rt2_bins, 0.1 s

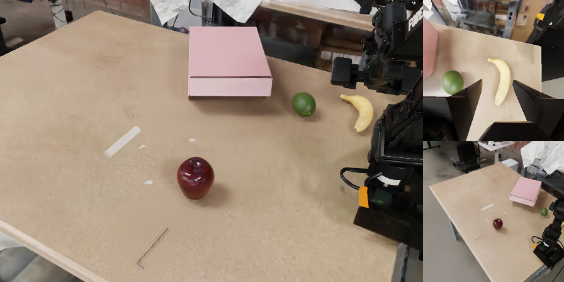R 107 -274 114, 20 -62 -76, -95 -30 -1, 55. Camera 39 628 610, 36 -68 -64, -87 -49 3

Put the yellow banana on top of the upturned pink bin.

0 125 126 128 128 128 127 79
